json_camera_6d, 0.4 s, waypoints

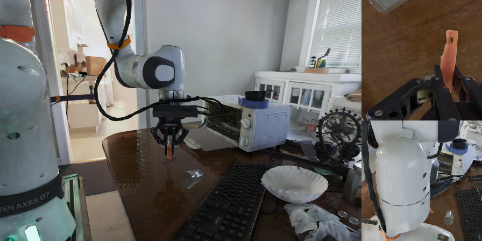R -41 108 676, -4 97 24, -99 0 -13, 18. Camera 354, 1 -96 -27
{"arm": {"position": [-0.041, 0.108, 0.676], "rotation": [0.123, 0.248, -0.961, -0.992, -0.005, -0.129], "gripper": 0.018}}

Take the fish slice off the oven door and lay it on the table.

{"arm": {"position": [-0.045, 0.140, 0.666], "rotation": [0.142, 0.265, -0.954, -0.990, 0.028, -0.139], "gripper": 0.000}}
